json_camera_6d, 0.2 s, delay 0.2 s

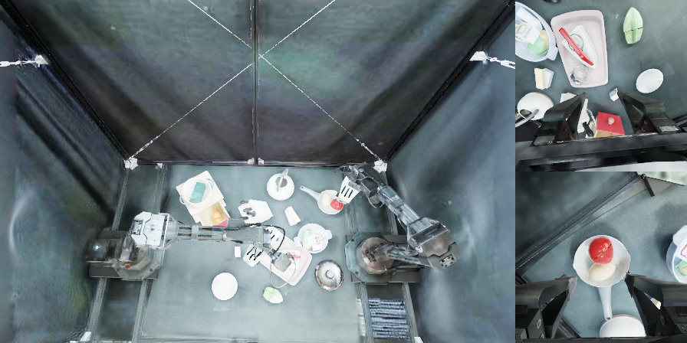R 342 91 1182, 0 46 89, -56 73 -38, 55. L 18 286 1080, 8 44 89, -64 71 -30, 60. Camera 1246, 0 -45 -89
{"right": {"position": [0.342, 0.091, 1.182], "rotation": [0.825, 0.499, -0.264, -0.565, 0.732, -0.380], "gripper": 0.055}, "left": {"position": [0.018, 0.286, 1.080], "rotation": [0.762, 0.551, -0.340, -0.642, 0.707, -0.295], "gripper": 0.060}}

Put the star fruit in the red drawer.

{"right": {"position": [0.342, 0.091, 1.182], "rotation": [0.825, 0.499, -0.265, -0.565, 0.732, -0.380], "gripper": 0.055}, "left": {"position": [0.057, 0.405, 1.074], "rotation": [0.848, 0.466, -0.252, -0.530, 0.763, -0.371], "gripper": 0.061}}
